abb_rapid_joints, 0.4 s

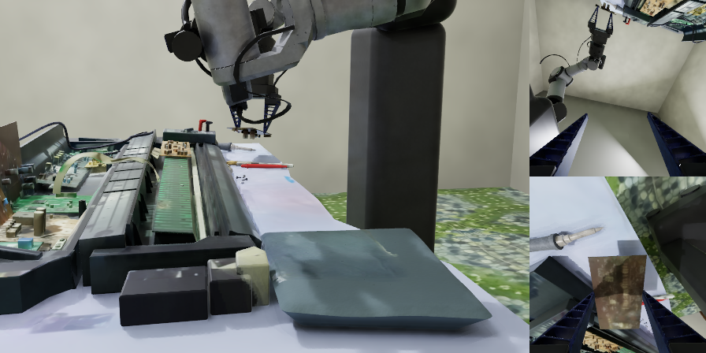R joints 18 -64 12 -98 -78 48 24, 171 -388 71, 10 22 -97, -87 49 3, 69. L joints -12 29 -4 -73 122 91 0, 292 85 294, 0 -100 0, 97 0 -26, 90. Camera 354 1136 259, -14 -97 -20, -99 14 0
T_ROB_R: MoveAbsJ [18.4,-63.7,11.8,-97.7,-78.1,47.8,23.7], vmax, fine, tool0;
T_ROB_R: g_MoveTo 69.3;
T_ROB_L: MoveAbsJ [-12.5,28.6,-3.5,-73.1,121.8,91.2,-0.3], vmax, fine, tool0;
T_ROB_L: g_MoveTo 90.4;

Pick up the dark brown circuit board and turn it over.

T_ROB_R: MoveAbsJ [13.4,-61.7,6.3,-96.0,-100.7,62.3,9.9], vmax, fine, tool0;
T_ROB_R: g_MoveTo 28.7;
T_ROB_L: MoveAbsJ [-12.4,28.8,-5.5,-74.8,122.6,88.7,-0.6], vmax, fine, tool0;
T_ROB_L: g_MoveTo 91.2;
